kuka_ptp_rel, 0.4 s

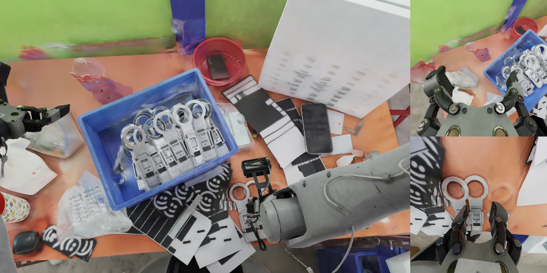R joints 3 -74 -63 -105 69 34 -22, 274 -142 24, 22 4 -97, 19 -98 0, 51. L joints 83 -84 -117 -116 62 -35 -70, 457 356 292, 78 -20 -60, -26 -96 -3, 121. Camera 198 13 851, 30 0 -95, 1 -100 0

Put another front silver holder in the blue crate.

R: PTP_REL {A1 -1.82, A2 -0.69, A3 -0.17, A4 2.27, A5 -0.39, A6 -0.70, A7 0.13}
R: GRIP(50.4)
